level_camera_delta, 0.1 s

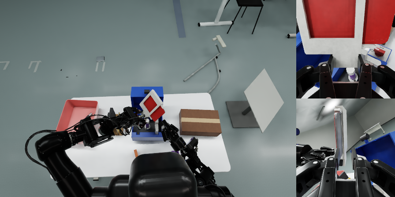R 75 871 334, -56 -26 78, 57 56 60, 24. L -32 891 390, 60 63 50, 54 14 -83, 45. Camera 1157, -1 87 49, 100 1 0

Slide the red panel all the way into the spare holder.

R501500500500500500501 L498483496480496477455
